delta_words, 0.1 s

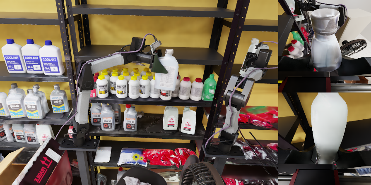R 696 388 1137, 24 0 97, 97 4 -24, 53. L 158 373 982, 95 10 -29, -29 -2 -96, 63. Camera 986, 1 47 88, 100 -2 0

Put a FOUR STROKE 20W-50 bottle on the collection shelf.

R right 13 up 23 away 38 tipaway 3 cw 1 tipright 3 close 33 L left 2 up 2 near 1 tipaway 0 close 39
